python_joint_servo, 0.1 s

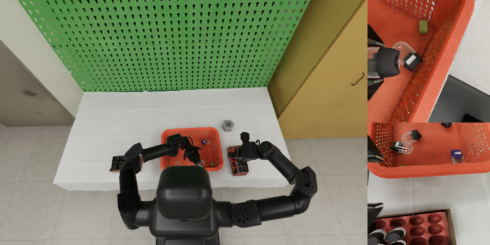R joints -98 -81 114 -106 -139 51 -30, 382 -312 199, 17 33 -93, -2 -94 -34, 54. L joints -65 21 -91 -85 -10 2 -66, 406 -65 106, -10 -29 -95, -49 85 -20, 41. Camera -89 -21 1403, 53 3 -85, 1 -100 -2
right.servo_j([-1.706, -1.409, 1.983, -1.856, -2.421, 0.893, -0.519])
right.gripper.move(0.054)
left.servo_j([-1.131, 0.359, -1.593, -1.490, -0.175, 0.033, -1.150])
left.gripper.move(0.041)

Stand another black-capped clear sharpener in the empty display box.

right.servo_j([-1.693, -1.468, 1.976, -1.933, -2.408, 0.821, -0.423])
right.gripper.move(0.055)
left.servo_j([-1.089, 0.363, -1.529, -1.533, -0.111, 0.148, -1.108])
left.gripper.move(0.000)
